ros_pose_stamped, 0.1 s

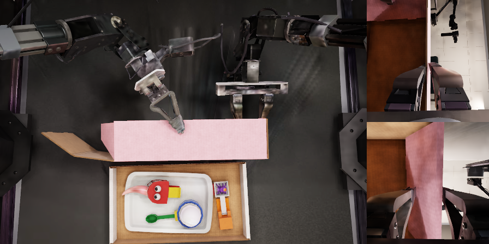R 44 -143 85, -94 -1 -33, 1 -100 0, 32. L 44 13 170, -83 -54 -15, -17 -1 98, 3. Camera -10 5 717, 12 0 -99, 0 -100 0
right_pose: {position: {x: 0.0439, y: -0.1433, z: 0.0853}, orientation: {x: 0.816, y: 0.004, z: -0.578, w: 0.001}}
right_gripper: {position: 0.0324}
left_pose: {position: {x: 0.0439, y: 0.0127, z: 0.1701}, orientation: {x: 0.651, y: -0.390, z: -0.284, w: 0.586}}
left_gripper: {position: 0.0027}

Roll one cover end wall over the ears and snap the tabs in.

right_pose: {position: {x: 0.0259, y: -0.1459, z: 0.0934}, orientation: {x: 0.814, y: 0.013, z: -0.581, w: 0.001}}
right_gripper: {position: 0.0311}
left_pose: {position: {x: 0.0411, y: 0.0125, z: 0.1622}, orientation: {x: 0.652, y: -0.395, z: -0.280, w: 0.583}}
left_gripper: {position: 0.0000}
